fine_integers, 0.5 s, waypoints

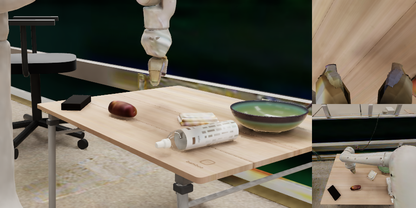R 598 97 90, 10 5 -99, -79 -60 -11, 96. Camera -315 -1005 323, 62 76 -21, 77 -63 0
59831,9721,8968,-27287,13617,-1095,9643

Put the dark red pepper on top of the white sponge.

42822,5566,7337,-23173,21145,53,9556
